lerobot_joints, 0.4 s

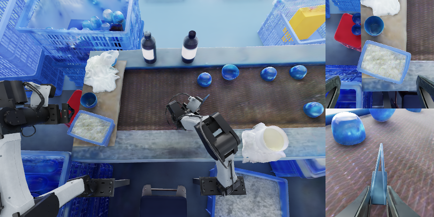R joints 32 123 60 -3 61 56, 411 -229 42, 63 -64 -44, -67 -73 10, 23. L joints 12 78 98 -84 6 11, 277 354 336, 45 -1 -89, -1 -100 1, 98. Camera 48 -44 918, 37 1 -93, -1 -100 -2
{"right_j1.pos": 31.6, "right_j2.pos": 123.1, "right_j3.pos": 60.2, "right_j4.pos": -3.3, "right_j5.pos": 61.0, "right_j6.pos": 56.5, "right_grip.pos": 23, "left_j1.pos": 12.3, "left_j2.pos": 78.0, "left_j3.pos": 98.1, "left_j4.pos": -84.2, "left_j5.pos": 6.0, "left_j6.pos": 11.4, "left_grip.pos": 100}

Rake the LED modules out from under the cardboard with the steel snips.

{"right_j1.pos": 33.5, "right_j2.pos": 117.3, "right_j3.pos": 51.3, "right_j4.pos": 26.5, "right_j5.pos": 50.0, "right_j6.pos": 31.3, "right_grip.pos": 0, "left_j1.pos": 12.3, "left_j2.pos": 78.0, "left_j3.pos": 98.1, "left_j4.pos": -84.2, "left_j5.pos": 6.0, "left_j6.pos": 11.4, "left_grip.pos": 100}
